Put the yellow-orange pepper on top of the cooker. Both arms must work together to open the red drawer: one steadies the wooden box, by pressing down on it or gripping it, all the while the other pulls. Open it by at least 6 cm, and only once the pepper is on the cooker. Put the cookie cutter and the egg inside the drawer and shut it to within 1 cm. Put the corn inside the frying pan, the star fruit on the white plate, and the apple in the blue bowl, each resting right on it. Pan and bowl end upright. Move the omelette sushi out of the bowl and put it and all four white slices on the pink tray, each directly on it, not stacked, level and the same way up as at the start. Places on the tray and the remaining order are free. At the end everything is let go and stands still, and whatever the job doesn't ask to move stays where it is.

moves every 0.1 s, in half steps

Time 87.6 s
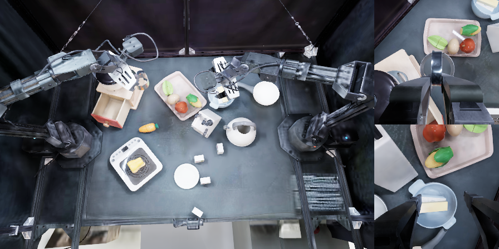C570 R523708363461592508465477591059 L451688361536588530435501576006

L401418475506484496494
L403414475506482496494
L403416473506482498494
L405414469508484498494
L417456474508484498494
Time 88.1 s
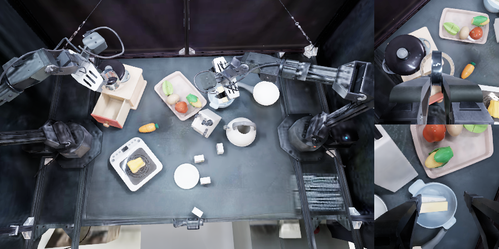C570 R523708363461592508465477591059 L429673353531588535426499568006

L431498479506484500494
L445524487504484502494
L466550496504486502494
L486566503502488500494
L500578508502490498494
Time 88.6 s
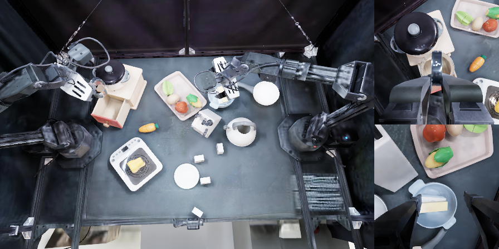C570 R523708363461592508465477591059 L418679348526588539420497559006

L504550510504494498494
L506550510504494498494
L506560510504494496494
L506576510504492496494
L506550510504494498494
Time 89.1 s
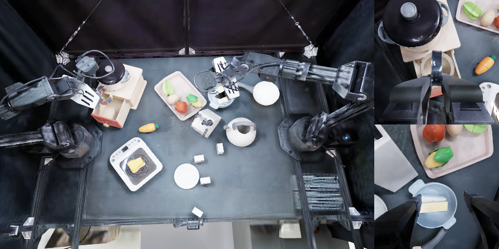C570 R523708363461592508465477591059 L417694348525588541416498554006

L506550510
L506562510502498498494
L506554510
L506558510
L503568512
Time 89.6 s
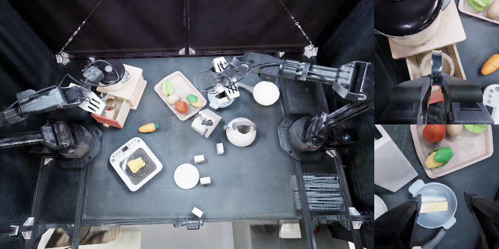C570 R523708363461592508465477591059 L418707347525588540416499554006

L503550512
L503554512
L501564512504496500494
L504550510
L511538519
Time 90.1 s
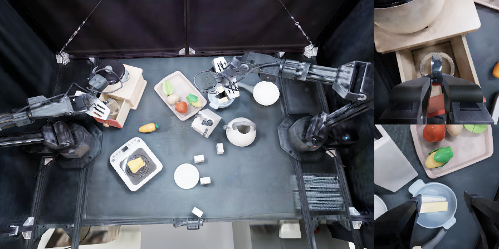C570 R523708363461592508465477591059 L417720348524588541415499552006

L519532527
L526518533
L528504537504498498494
L530492535
L529484529504500494494
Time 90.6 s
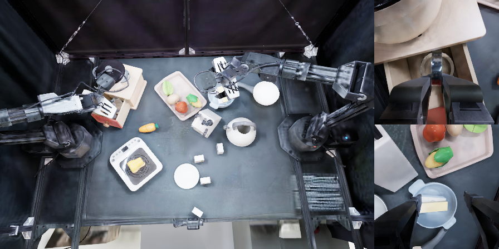C570 R523708363461592508465477591059 L421725351523588541415498552006

L521492525504500496494
L517498521
L515502519
L513504519
L509502516
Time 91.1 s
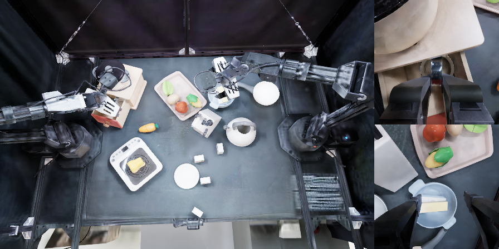C570 R523708363461592508465477591059 L423726353524588541415498553006

L505500512
L504498510
L508494508
L514492507502504498494
L512492505
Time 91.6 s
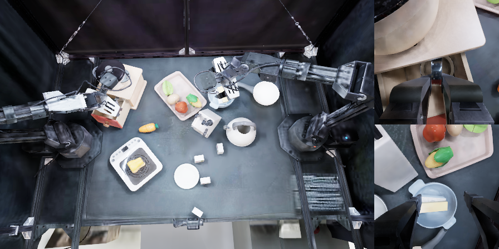C570 R523708363461592508465477591059 L423726354524588542415499552006

L514492507
L514490509
L512490511
L512490511
L512490511
L512490511
L512490511
L512490511
L512490511
L512490511
L512490511
L512490511
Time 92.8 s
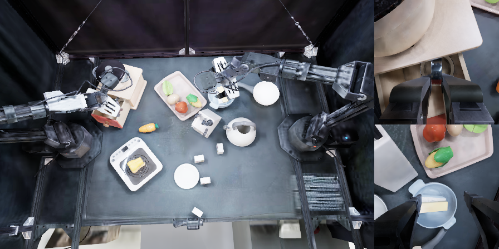C570 R523708363461592508465477591059 L424726354524588541415498553006

L508492506
L506492506
L506494504
L506494504
L506494504
L506494504
L506494504
L504496504
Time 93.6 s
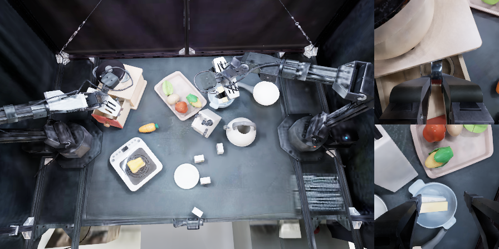C570 R523708363461592508465477591059 L424726354525588542416498554006

L502496502
L502496502
L502496502
L502496502
L502496502
L502496502
L502496502
L502496502
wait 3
L500498502502498498516
L498500500500498500516
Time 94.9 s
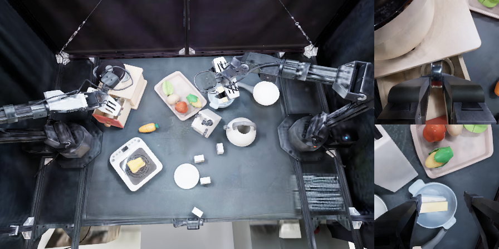C570 R523708363461592508465477591059 L425725355526587542415499553014

L500500500500500500513
L496506496
L494510496
L494510496
L494510496
L489478481
L484448467500502502500
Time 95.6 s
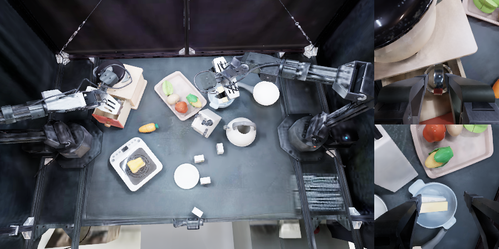C570 R523708363461592508465477591059 L425721354526586543415500552021

L505432470496494502505
L527434481492484504505
L548452500492476504510
L560468511492472506508
L561476519494474506505
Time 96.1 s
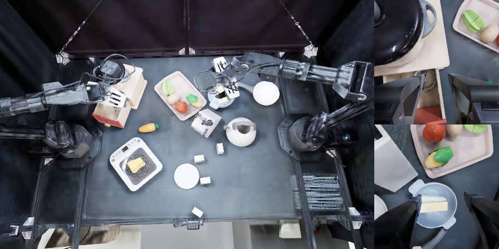C570 R523708363461592508465477591059 L434708353521587544408503538032

L565482521496470506509
L567488523498466506508
L553496517500474506505
L551512516502472506508
L555528519502466506508
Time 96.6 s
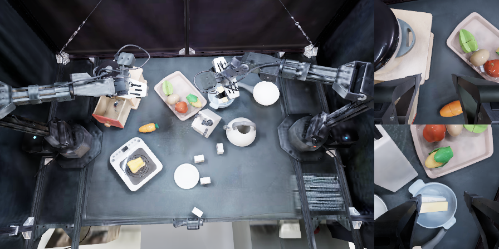C570 R523708363461592508465477591059 L447705358510588546401503517043

L537526512502476506505
L526536509504480506508
L516544507504480506507
L516546507504482506500
L514540505504486506500
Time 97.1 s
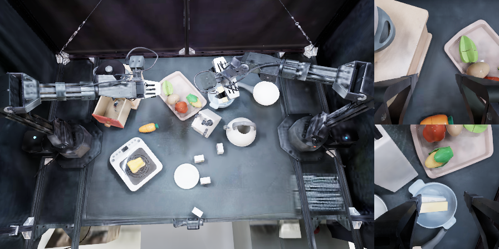C570 R523708363461592508465477591059 L455712361499587549400501497053

L506528502504490506500
L502524500502492506500
L498524498502494506500
L498522498502494506500
L496522498502494506500
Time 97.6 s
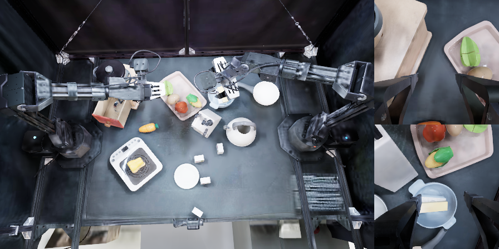C570 R523708363461592508465477591059 L458718362494586550401499489053

L498520498502496504500
L496520498502496504500
L496518498502496504500
L496510496
L494506496
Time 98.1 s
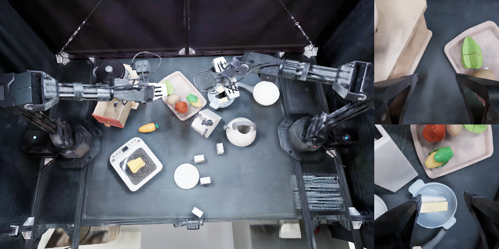C570 R523708363461592508465477591059 L459720362492586550401499486053

L494504494
L492502496
L492502496
L492502496
L492502496
L490504496
L492504496
L492504496
L492504496
L492504496
L492504496
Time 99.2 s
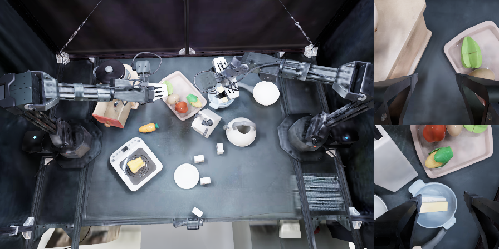C570 R523708363461592508465477591059 L459720362492586551401498486053

L492504498
L494504498
L494502500
L496502500
L498500500
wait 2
L521502519
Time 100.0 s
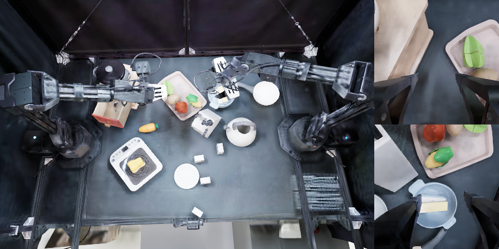C570 R523708363461592508465477591059 L458721362491586551401497486053

L544506538500498500500
L544504540
L550504546
L562506549
L566506551
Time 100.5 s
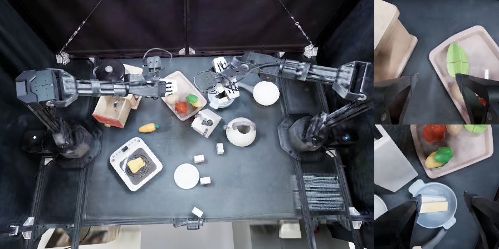C570 R523708363461592508465477591059 L467723369490586551401496486053

L558520549
L550534546500498496500
L528550539
L506556536500498498500
L498550536
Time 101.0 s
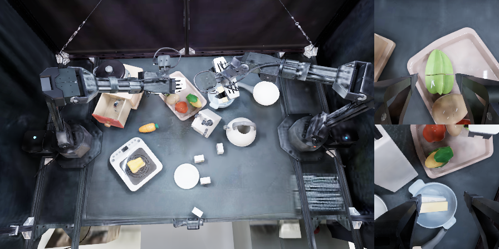C570 R523708363461592508465477591059 L475733377490586550401497486053

L492546534
L491538528
L493530522
L495516516
L496506510
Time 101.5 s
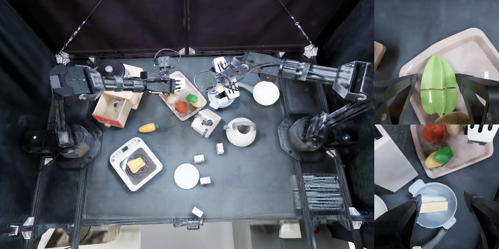C570 R523708363461592508465477591059 L475740381490586550401497486053

L498500504500500500500
L502496500
L502496500500500498460
L502498500500500498460
L502496502500500498460
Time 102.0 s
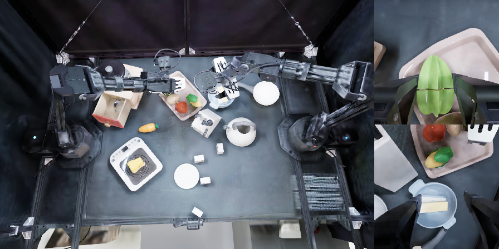C570 R523708363461592508465477591059 L475740381490586551401497486038

L502496502500500498462
L502496502500500498463
L502496502500500498463
L504462502
L506430502502500496490
L506404502
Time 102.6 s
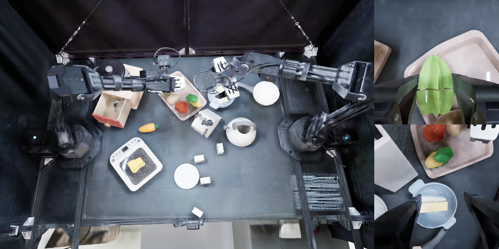C570 R523708363461592508465477591059 L474738381488586550401495486037

L508392500502502494490
L508422500
L510452500
L510474500
L512476501
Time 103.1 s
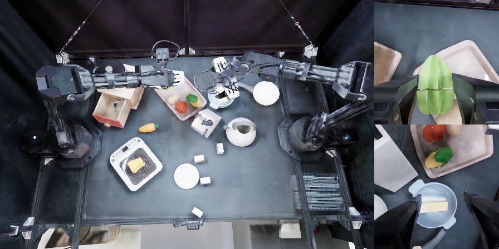C570 R523708363461592508465477591059 L473727380489586550401495486037

L512476501
L512476501
L512478503
L512478503
L512478503
L512478503
L512478503
L510482502
L506490500
L504494500
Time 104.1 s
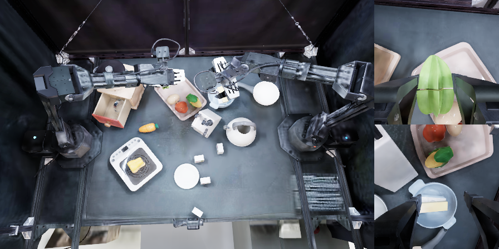C570 R523708363461592508465477591059 L475725381491586551401497486037

L502496500
L502496500
L502496500
L502496500
L502496500
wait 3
L509478478498500500490
L516456457
L522436425496500500490
L524426407494500500490
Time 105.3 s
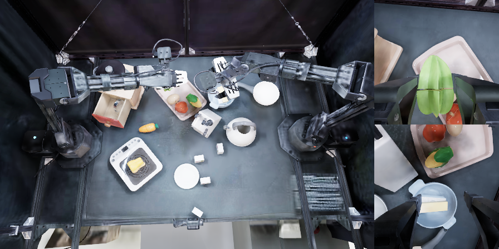C570 R523708363461592508465477591059 L477718375491586550401497486037

L520442407494498500490
L516460415
L516472421496496500490
L508484450
L510500448
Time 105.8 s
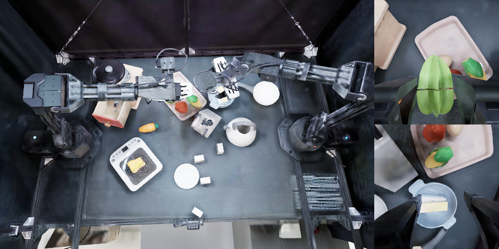C570 R523708363461592508465477591059 L481708356491588547401497487037

L511514440498498502490
L516520425
L513520443
L511528444
L513534441
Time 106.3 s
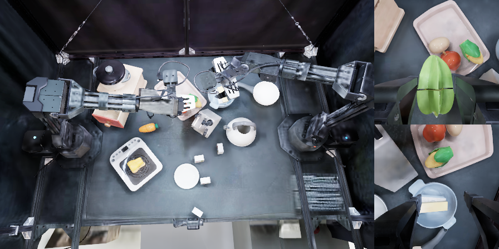C570 R523708363461592508465477591059 L484709343492588547401498487037

L513538427
L511530442
L511530444
L513532441
L513536427
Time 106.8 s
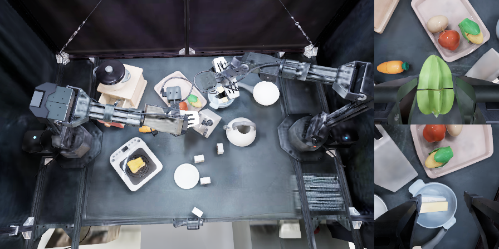C570 R523708363461592508465477591059 L487713329492588547401498486037

L509530444
L509532446
L511532442502496502490
L513536429
L509530444
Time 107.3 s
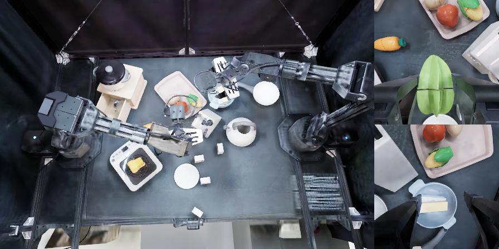C570 R523708363461592508465477591059 L490717315493588547401499487037

L506532448504500504490
L509536444504498504490
L513542431504498504490
L508532448
L506534448
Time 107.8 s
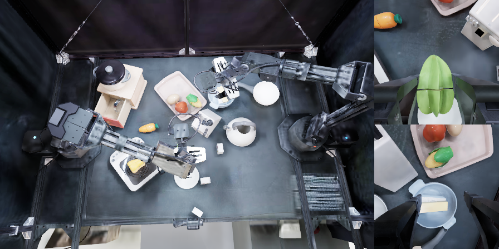C570 R523708363461592508465477591059 L493722302493587549401499488037

L509540444504496504490
L511548434506496504490
L510554424506498504490
L507552430506498504490
L507550442506498504490
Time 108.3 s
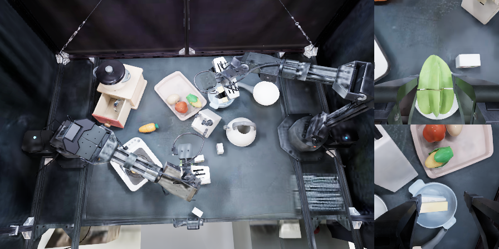C570 R523708363461592508465477591059 L496729288492586551401499487037

L502552466504498504490
L495552486504498506490
L494548498502496504490
L494540502
L494536504
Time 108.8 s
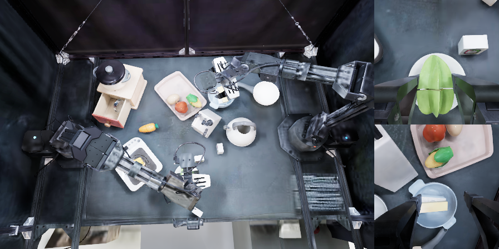C570 R523708363461592508465477591059 L497736284492585552401498488037

L492534506504498504490
L488536507504498506490
L488532509504496506490
L488526509504496506490
L490522510504496504490
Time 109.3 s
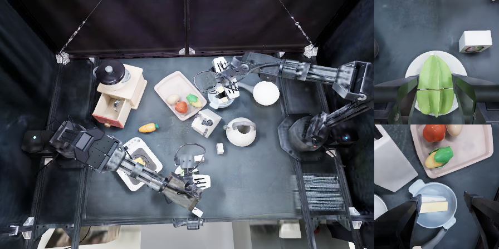C570 R523708363461592508465477591059 L497739283492585552401498487037

L492512508502498502490
L494506506
L492504508
L492504508
L494504506
